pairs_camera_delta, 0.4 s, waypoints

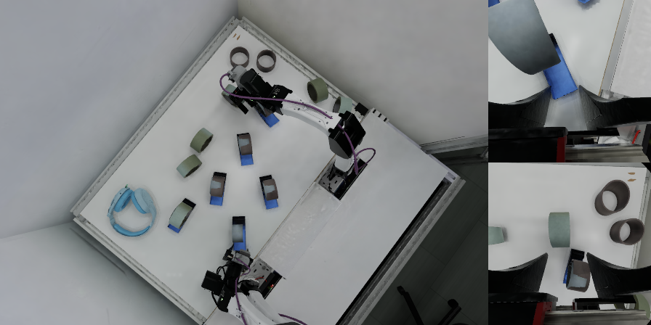R 7 -268 1083, -49 -35 80, 63 -78 4, 87. L -17 360 1139, 28 -73 62, 94 35 -1, 59. Camera 1184, 1 -7 -100

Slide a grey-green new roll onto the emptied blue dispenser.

R: position x=-18 y=+3 z=-3 rotation rx=-0.4 ry=-1.2 rz=-0.1 grip=-1 | L: position x=+0 y=+0 z=+0 rotation rx=+0.0 ry=+0.1 rz=+0.0 grip=-29
